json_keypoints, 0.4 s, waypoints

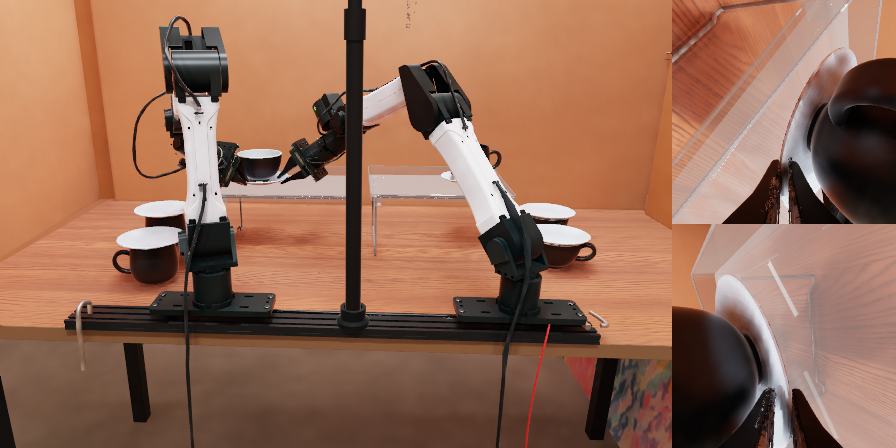R 433 190 156, 18 79 -58, -14 -57 -81, 8. L 393 280 158, 66 -46 -60, 50 -32 80, 7. Camera -806 8 443, 95 5 -31, 5 -100 0
{"right": {"points": [410.6, 94.8, 226.2, 434.6, 197.8, 167.8, 430.7, 181.9, 144.9]}, "left": {"points": [313.7, 335.2, 230.1, 399.5, 275.6, 169.5, 385.7, 284.4, 147.5]}}

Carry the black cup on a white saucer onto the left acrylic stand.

{"right": {"points": [419.0, 105.0, 222.0, 442.3, 205.9, 160.3, 439.0, 192.6, 141.6]}, "left": {"points": [324.7, 344.6, 233.2, 411.0, 286.9, 171.9, 399.4, 294.2, 153.0]}}
